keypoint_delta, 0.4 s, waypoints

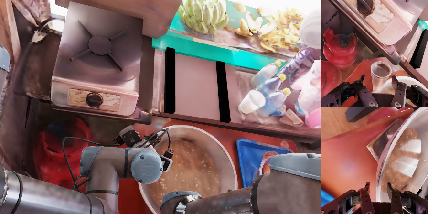R 571 951 183, -38 77 52, -76 -58 30, 43. L 208 918 330, 12 86 49, 75 -40 52, 66. Camera 1065, 27 85 45, 95 -30 0

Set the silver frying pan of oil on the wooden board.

R510481487502503499495498502 L497474486495502497502498502
